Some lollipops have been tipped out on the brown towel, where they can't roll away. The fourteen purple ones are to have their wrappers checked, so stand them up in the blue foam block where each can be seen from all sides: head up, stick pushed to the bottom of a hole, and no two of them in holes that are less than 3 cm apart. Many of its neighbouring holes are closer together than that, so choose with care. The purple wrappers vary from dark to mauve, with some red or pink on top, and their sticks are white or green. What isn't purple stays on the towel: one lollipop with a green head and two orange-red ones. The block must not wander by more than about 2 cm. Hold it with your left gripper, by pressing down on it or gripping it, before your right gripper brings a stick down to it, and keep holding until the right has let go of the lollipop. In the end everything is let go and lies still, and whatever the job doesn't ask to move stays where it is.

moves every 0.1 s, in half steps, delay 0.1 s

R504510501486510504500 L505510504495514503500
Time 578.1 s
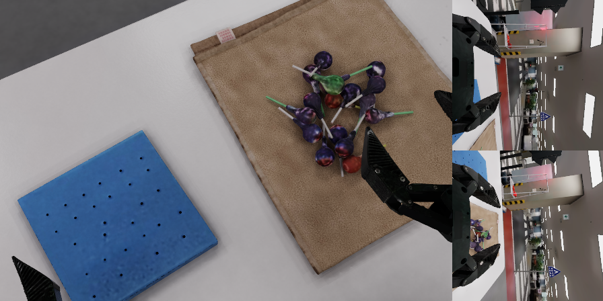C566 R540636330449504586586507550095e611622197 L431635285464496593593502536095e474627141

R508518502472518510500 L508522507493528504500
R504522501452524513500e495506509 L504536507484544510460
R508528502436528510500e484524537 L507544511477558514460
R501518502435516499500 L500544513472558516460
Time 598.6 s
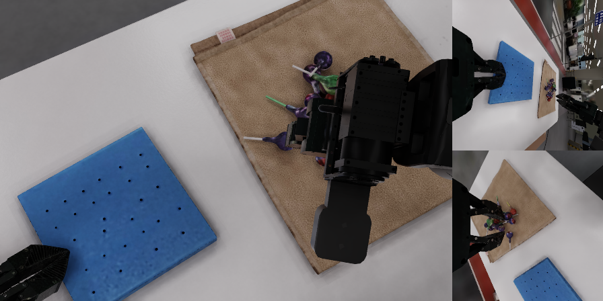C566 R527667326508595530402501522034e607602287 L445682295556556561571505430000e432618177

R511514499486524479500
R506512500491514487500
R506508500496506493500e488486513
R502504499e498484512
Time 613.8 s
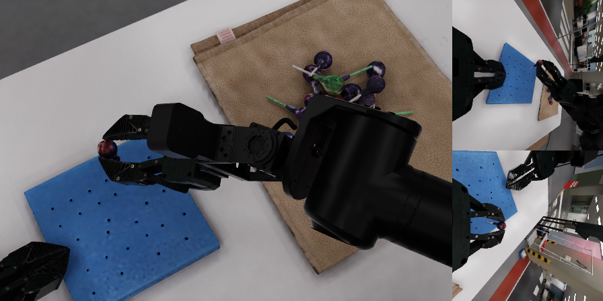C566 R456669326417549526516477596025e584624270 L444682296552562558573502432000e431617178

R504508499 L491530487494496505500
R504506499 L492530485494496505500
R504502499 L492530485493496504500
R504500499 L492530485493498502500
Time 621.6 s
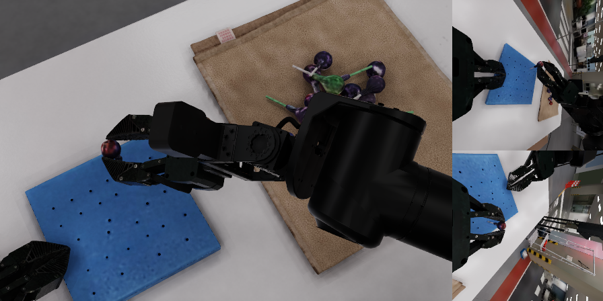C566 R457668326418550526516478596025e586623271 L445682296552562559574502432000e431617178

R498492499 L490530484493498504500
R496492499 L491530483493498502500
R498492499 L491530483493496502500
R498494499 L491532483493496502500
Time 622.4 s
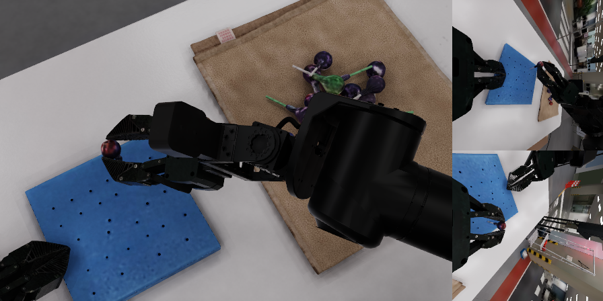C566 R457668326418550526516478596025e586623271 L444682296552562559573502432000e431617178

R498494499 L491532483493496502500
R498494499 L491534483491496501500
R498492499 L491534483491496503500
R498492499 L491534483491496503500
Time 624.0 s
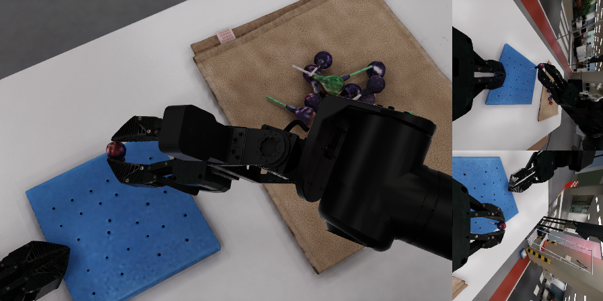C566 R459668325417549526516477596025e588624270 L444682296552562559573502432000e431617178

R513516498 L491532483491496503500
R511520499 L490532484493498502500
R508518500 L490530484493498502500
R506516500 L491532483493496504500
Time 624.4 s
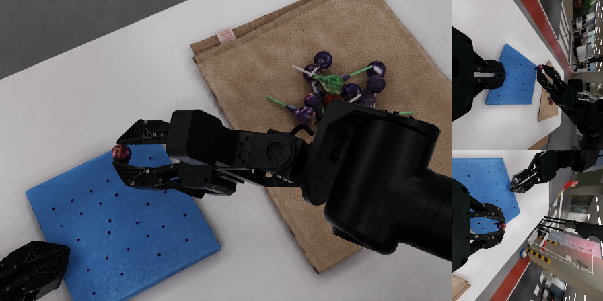C566 R460669325417549526516477596025e589624269 L444682296552562559573502432000e431617178

R502510501 L491532483491496503500
R498506501 L491530483491496503500
R495502503 L490530484493498504500
R497500503 L492530485493498502500
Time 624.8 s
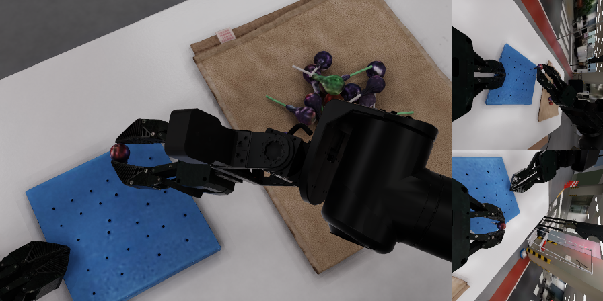C566 R459670325417549526516478596025e589624269 L444682296552562559574502432000e431617178

L492530485493498502500
L491530483493496502500
L491530483493496502500
L491530483493496504500
L492530485493498504500
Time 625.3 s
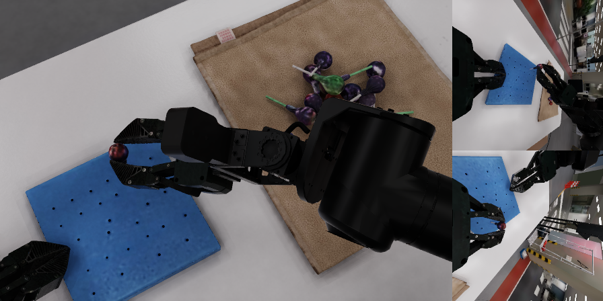C566 R459670325417550525516478596025e588624270 L444682296552562559574502432000e431617177

L493530483493498502500
L491532483493498502500
L491532483491496501500
L491532483491496503500
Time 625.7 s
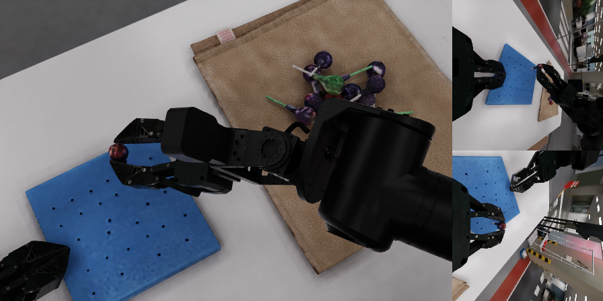C566 R459670325417550525516478596025e588624270 L444682296552562559573502432000e431617177

L491532483491496503500
L491532483493498504500
L491530483493498504500
L493530483493498502500
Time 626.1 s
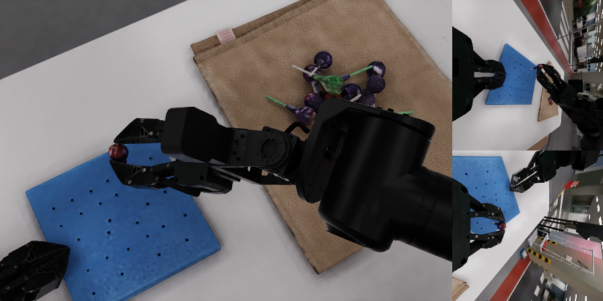C566 R459670325417550525516478596025e588624270 L444682296552562559574502432000e431617177

R499500502500500500514 L493530483493498502500
R499500502500500500507 L491532483493496502500
R500500500500500500505 L491532483491496501500
R497494497 L491532483491496503500
R497494497 L491532483493498504500
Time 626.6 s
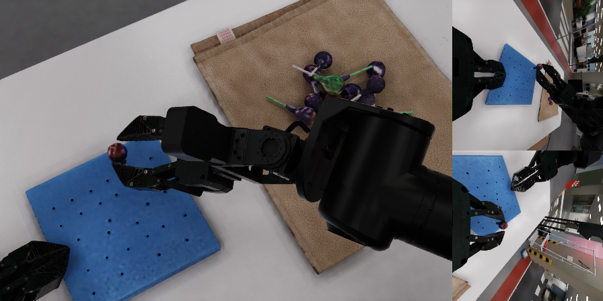C566 R460671326418551526516478596031e588624270 L444682296552562559574502432000e431617177

R497492497 L491532483493498504500
R508484494 L491532483493498502500
R522478490 L491532483493496502500
R540466491499502510500 L491532483491496501500
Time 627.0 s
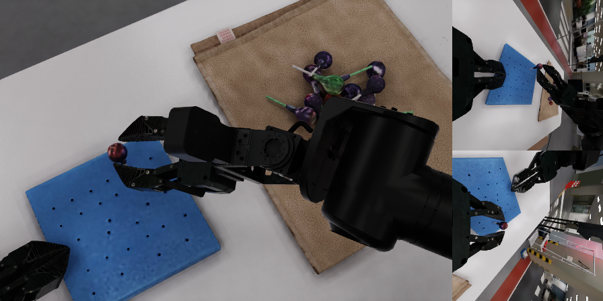C566 R462669325418551525516478596031e592624268 L444682296552562559573503432000e431617177

R550458492499506518500 L491532483491496503500
R563460498493520544505 L491532483491496503500
R563460498488530567505 L491532483493498504500
R573488501479538569500 L493530483493498504500
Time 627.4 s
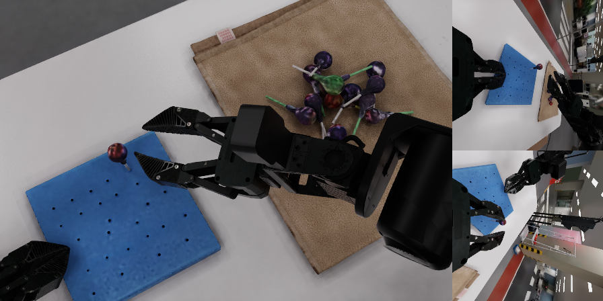C566 R473658325409523535533489594034e601627257 L444682296552562559574502432000e431617177

R568492504473544567500 L493530483493498502500
R561492506468546563500 L491530483493498502500
R557492505465548560500 L491532483491496501500
R555492506462548557500 L491532483491496503500
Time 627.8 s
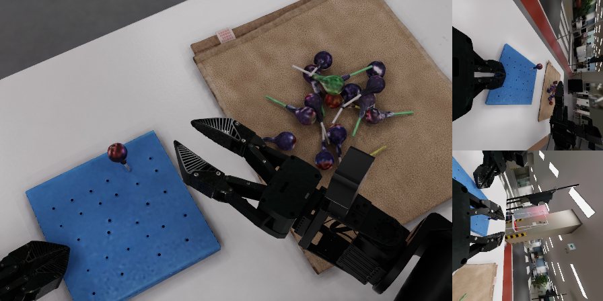C566 R485654327422492562557530576035e598634235 L444682296552562559573502432000e431617177

R551494505458548556500 L491532483491496503500
R550494507453548552500e459502443 L491532483493498504500
R548494506449546549500e470498455 L491532483493498504500
R536486499450540547500 L491532483493498502500
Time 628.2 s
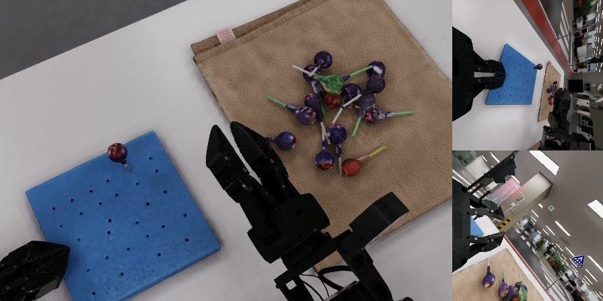C566 R497654329453494588558573536035e588635221 L444682296552562559574502432000e431617178

R535486500445540548500 L491532483493498502500
R539488504442538547500e492502506 L491532483491496503500
R533486502442534545500e493504523 L491532483491496503500
R530484503441530543500 L493532483493496502500
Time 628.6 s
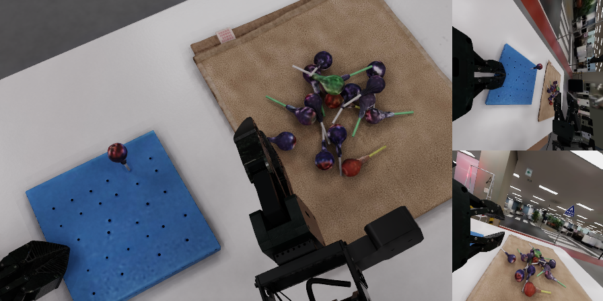C566 R506656329478526594533593482035e584635219 L444682296552562559574502432000e431617178

R530488505437528543500 L493530483493498502500
R536488511437528543500e482504553 L493530483493498502500
R536488513437524541500e483504568 L491532483493498502500
R537490516435520541500 L491532483491496503500
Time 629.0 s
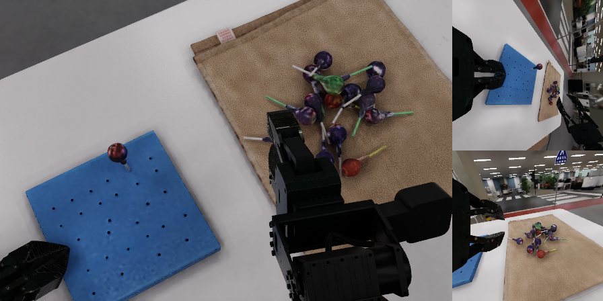C566 R512658328481565573499575434035e580636227 L444682296552562559573503432000e431617177

R538496518433520542500 L491534483491496503500
R542504521433518542500 L491532483493498502500
R542510521433514540500e580470656 L491532483493498502500
R542524521449512530500e599470635 L491532483491496503500
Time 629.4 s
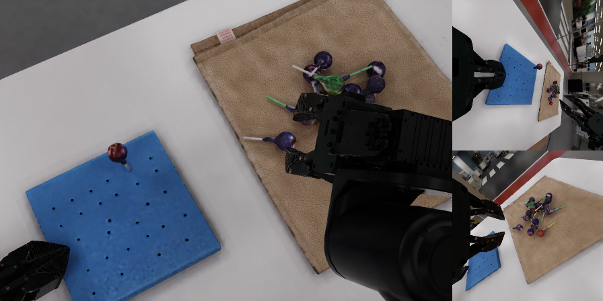C566 R518662328462586534475526407035e580634241 L444682296552562559573503432000e431617178

R543532524463506518500e560476571 L491532483491496503500
R523536515480504511500 L491532483493496504500
R514532515 L493532483493498502500
R502520501 L493532483493498502500
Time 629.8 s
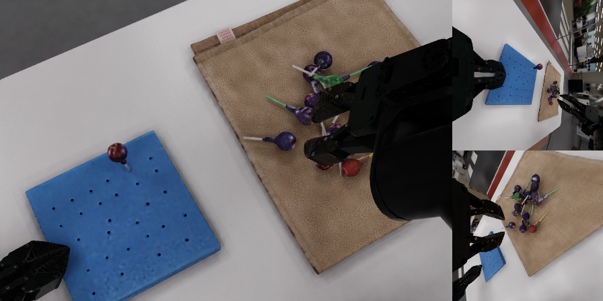C566 R523669332456587521472509405035e590631254 L444682296552562559573502432000e431617178

R501508498e513498504 L491532483491496503500
Re512496508 L491532483491496503500
R500496500 L493530483493498502500
R498496499 L493530483493498502500
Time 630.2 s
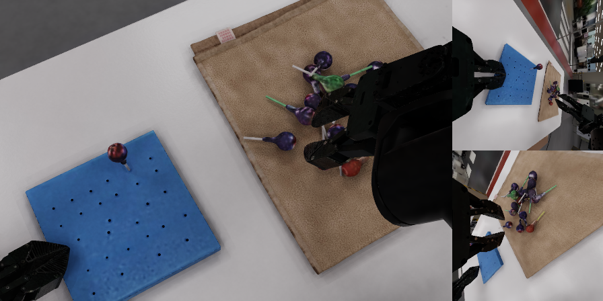C566 R523670332456587520471508405035e591631254 L444682296552562559574502432000e431617178

R498496499 L493532483493496504500
L491532483491496503500
L493532483491498501500
L493532483493498502500
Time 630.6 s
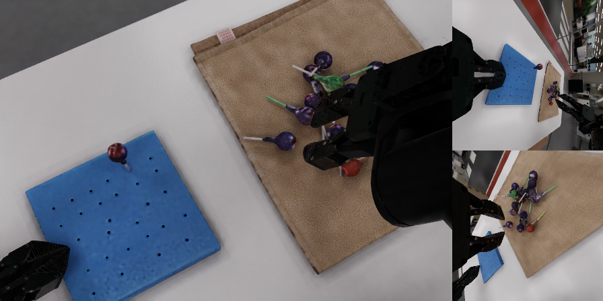C566 R523670331456587520471508405035e591631254 L444682296552562558574502432000e431617177

L491532483493498502500
L491532483493496504500
L491532483493496504500
L491532483493496504500
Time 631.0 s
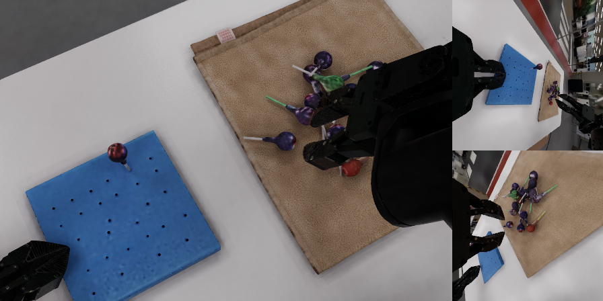C566 R523670331456587521471508405035e591631254 L444682296552562559574502432000e431617178

L491532483491498501500
L491532483491498501500
L491532483493496504500
L491532483493496504500
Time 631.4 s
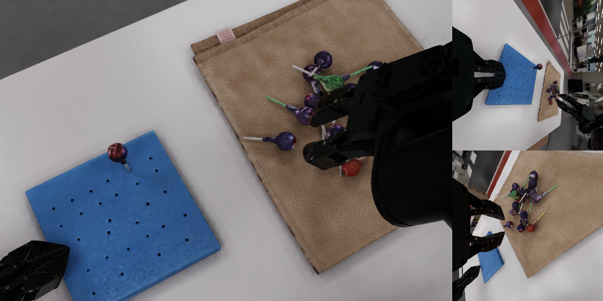C566 R523670331456587521471508405035e591631254 L444682296552562559573502432000e431617178

L491534483493496504500
L491534483493498502500
L491532483493498502500
L491532483491496503500
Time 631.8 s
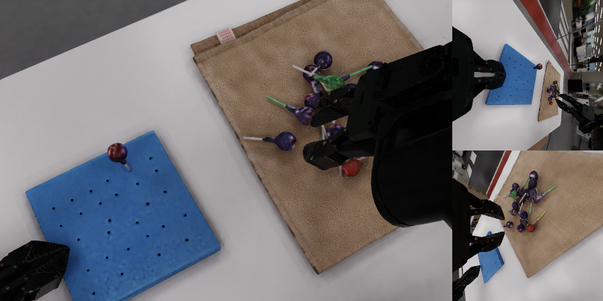C566 R523670331456587521471508405035e591631254 L444682296552562559573503432000e431617178

L491532483491496503500
L493532483491496503500
L493532483493496504500
L493530483493498502500
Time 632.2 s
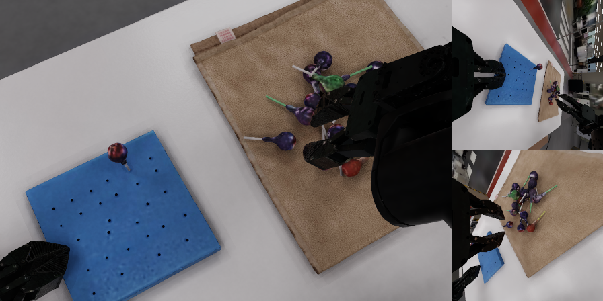C566 R523670331456587521471508405035e591631255 L444682296552562559574502432000e431617178

L493530483493498502500
R498510508492496493500 L493532483493498502500
R495520515481494488500 L491532483491498501500
R492526519485496489500 L491532483491496503500
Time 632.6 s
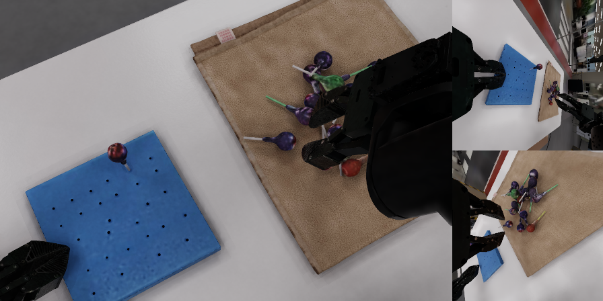C566 R523672332459590514474502404035e590629259 L444682296552562559573502432000e431617178

R488530513492498493500e500480540 L491532483493496504500
R484538505491496495500e501480536 L491532483493496504500
R490538512492496493500 L491532483493498502500
R491530508495498496500 L493532483493498502500
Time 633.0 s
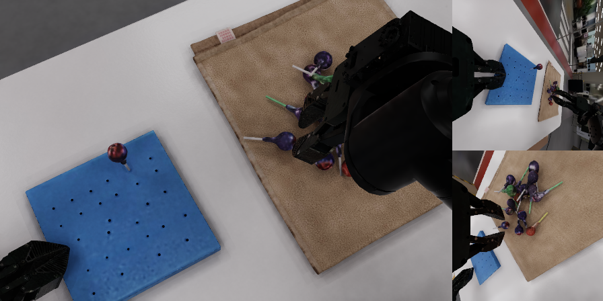C566 R520679335463592507476498403035e588626267 L444682296552562559573502432000e431617178

R491522501 L491532483491496503500
R492516498e510490514 L491532483491496503500
R497510497e518488518 L493532483493498504500
R503502503501500498465 L493530483493498502500
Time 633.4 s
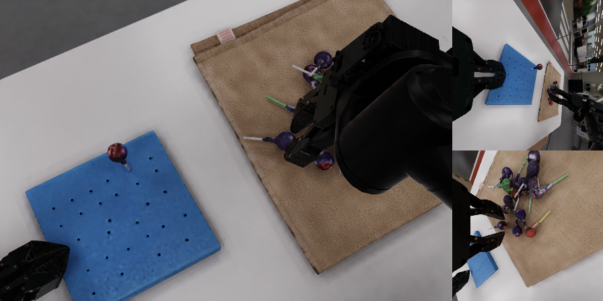C566 R519682335463593506476497403035e588625269 L444682296552562559574502432000e431617178

R498500499500498500465 L493530483493498502500
R498502499500500500475 L493532483493496502500
R501502498500500500475 L491532483491496501500
R499502498500500500475 L491532483491496501500
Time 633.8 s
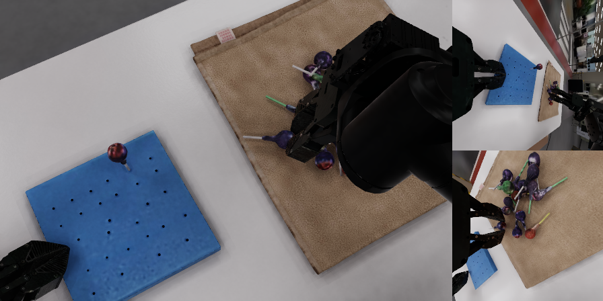C566 R519682335463593507476497403026e589624270 L444682296552562559574502432000e431617178

R503492497 L491532483493498504500
R507482498 L491532483493498504500
R513464498 L491532483493498502500
R517450499e534474531 L491532483491496501500
R516446501e538468535 L491534483491496503500
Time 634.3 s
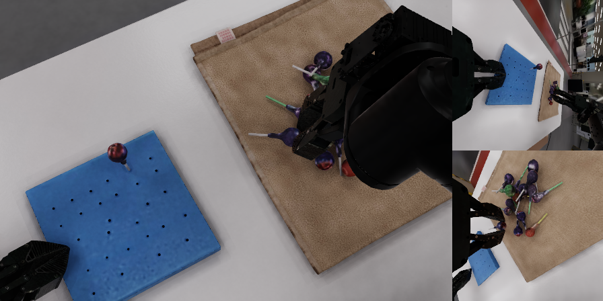C566 R521675334463593506476496403026e592622272 L444682296552562559573502432000e431617178

R518448503 L491532483491496503500
R509464497 L493532483493498504500
R506476500 L493532483493498504500
R502490499e512486514 L493530483493498504500
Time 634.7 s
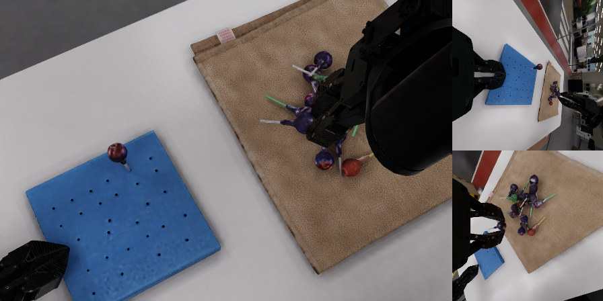C566 R524667335463593507476497403026e597617276 L444682296552562559574502432000e431617178

Re509488511 L493530483493496502500
L493530483493496502500
L493530483493498504500
L493530483491498503500
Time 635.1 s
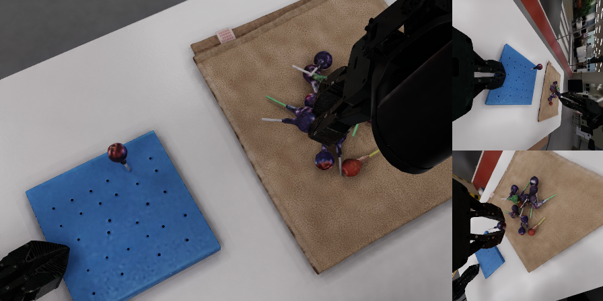C566 R524667335463593507476497403026e599616278 L444682296552562559574502432000e431617178

L493530483491498503500
L493530483493498502500
L493530483493498502500
L493532483493498502500
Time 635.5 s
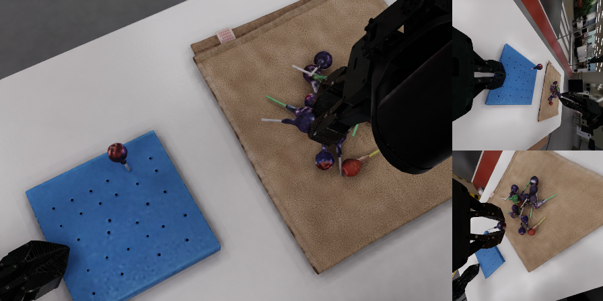C566 R524667335463593507476497403026e599616278 L444682296552562559574502432000e431617178

L491532483493496504500
L491532483493496504500
L493532483493498502500
L493532483493498502500
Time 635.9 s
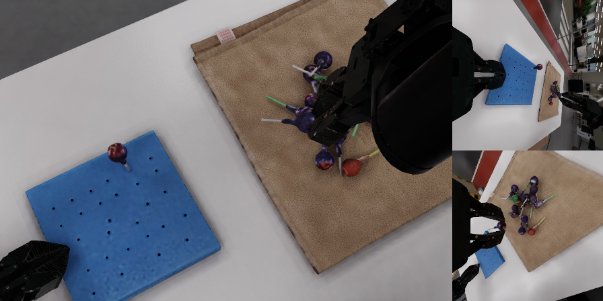C566 R524667335463593506476497403026e599616278 L444682296552562559573503432000e431617178

L491534483491496503500
L491534483491496503500
L493532483491496503500
L493532483493498502500
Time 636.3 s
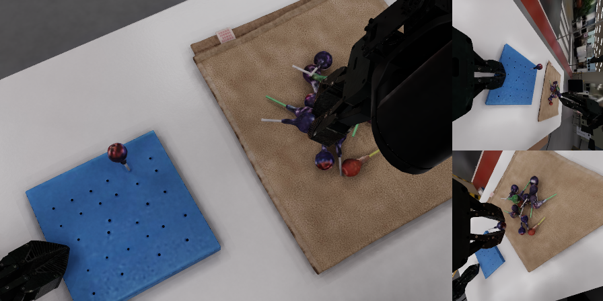C566 R524667335463593506476497403026e599616278 L444682296552562559574502432000e431617178

L493530483493498502500
L493532483493496504500
L493532483491496503500
L493532483491498501500
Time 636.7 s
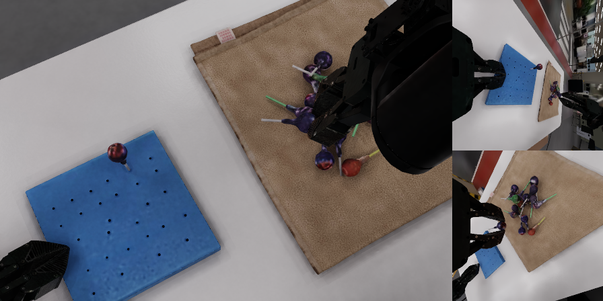C566 R524667335463593506476497403026e599616278 L444682296552562559574502432000e431617178

L493532483493498502500
L493532483493498504500
L493532483493496504500
L493532483493496504500
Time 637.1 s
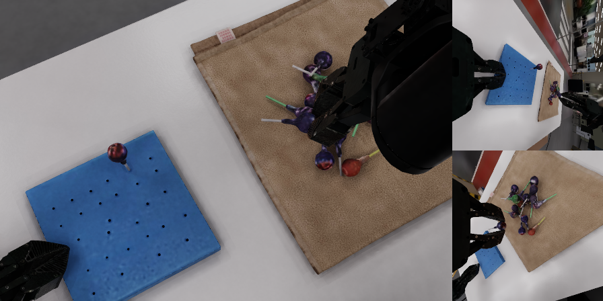C566 R524667335463593506476497403026e599616278 L444682296552562559574502432000e431617178

L493532483493498502500
L493532483493498502500
L491532483491496501500
L493532483491496503500
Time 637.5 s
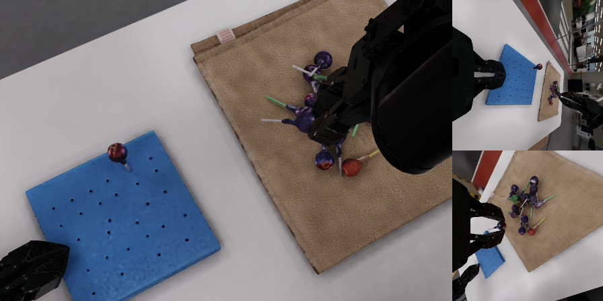C566 R524667335463593506476497403026e599616278 L444682296552562559573502432000e431617178

L493532483491496503500
L493530483493498504500
L493530483493498502500
L493530483493498502500
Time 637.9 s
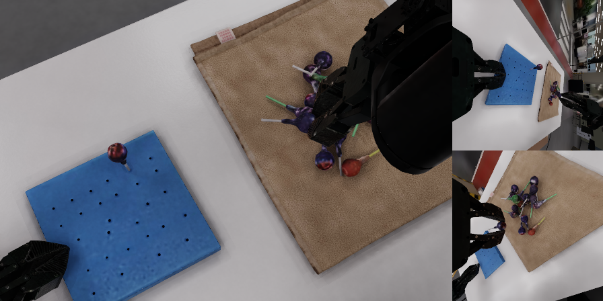C566 R524667335463593506476497403026e598616278 L444682297552562559574502432000e431617178

R486490498514494496490 L493532483493498502500
R474480496530490492490 L493532483493498502500
R455482488550478486490 L491532481491496503500
R448486486567470481490 L491532481491496503500
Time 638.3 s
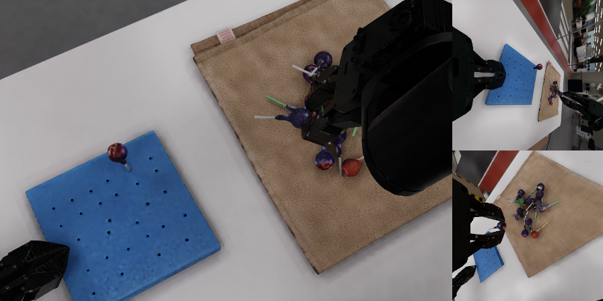C566 R520663337468591527483522404026e598617277 L444682297552562559574502432000e431617178

R442494472569464479490 L493532483493498502500
R444498470567464479490 L493532483493498502500
R444504470566462476490e499528462 L491534481493498504500
R443504474565458474490e500528458 L491534481491496503500
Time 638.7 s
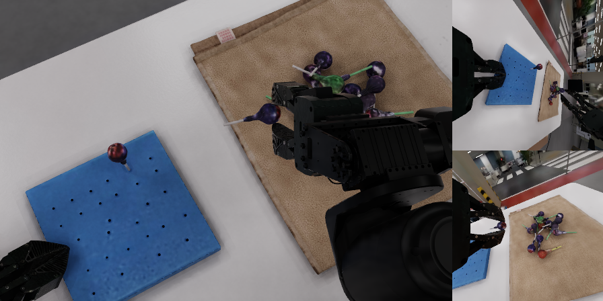C566 R508658335469570564512570430026e598620273 L444682297552562559574502432000e431617178

R446516471559458470490 L491534481491496503500
R448514478560458468490 L491534481493498502500
R448510484561454466490 L491534481493498502500
R448510486557452465490 L491534481491496503500
